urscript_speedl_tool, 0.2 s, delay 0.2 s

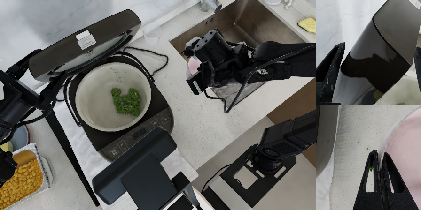R 100 557 280, -38 86 34, 76 8 65, 3. L -234 392 227, 58 -10 81, 81 6 -58, 71. Camera 774, 0 94 33, 100 0 0

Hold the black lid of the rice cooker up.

speedl(in_tool([-0.156, -0.019, 0.199, -0.33, 0.00, -0.29]), a=5) # right
rq_move(255) # right
speedl(in_tool([-0.080, 0.150, -0.034, 0.32, -0.73, -0.38]), a=5) # left
rq_move(27) # left
